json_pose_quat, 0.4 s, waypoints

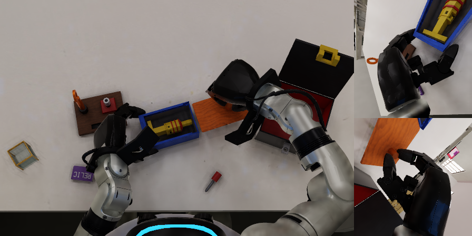R 331 -128 55, 11 -10 -99, 47 88 -3, 12, tips 6 76 128, 5 96 125, -40 44 61. L 277 54 28, 24 -72 -65, -95 -30 -1, 75, tips -8 -41 132, -10 -129 135, -41 -42 56. Camera 0 -15 874, 34 0 -94, -2 -100 -1
{"right": {"position": [0.331, -0.128, 0.055], "rotation": [0.065, 0.242, 0.967, -0.034], "gripper": 0.012, "thumb": [0.006, 0.076, 0.128], "index": [0.005, 0.096, 0.125], "middle": [-0.040, 0.044, 0.061]}, "left": {"position": [0.277, 0.054, 0.028], "rotation": [0.242, 0.732, -0.538, 0.341], "gripper": 0.075, "thumb": [-0.008, -0.041, 0.132], "index": [-0.010, -0.129, 0.135], "middle": [-0.041, -0.042, 0.056]}}

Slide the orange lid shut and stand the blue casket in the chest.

{"right": {"position": [0.331, -0.129, 0.056], "rotation": [0.066, 0.244, 0.967, -0.033], "gripper": 0.000}, "left": {"position": [0.276, 0.052, 0.029], "rotation": [0.248, 0.730, -0.538, 0.341], "gripper": 0.060}}
